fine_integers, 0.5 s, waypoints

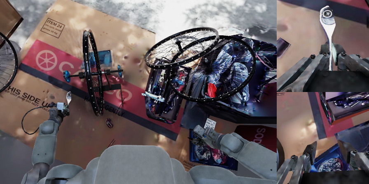R 228 -301 236, 26 37 -89, 82 -57 0, 49. L 436 470 19, 64 -5 -76, -7 -100 0, 8. Camera 73 -6 1461, 31 0 -95, 1 -100 0
22807,-30050,23643,-25423,-13239,-5998,4907,43614,46953,1875,29264,-1072,10708,822

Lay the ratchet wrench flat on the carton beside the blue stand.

22805,-30038,23638,-25424,-13248,-5995,4982,43492,46983,1416,29296,-1092,10645,4744
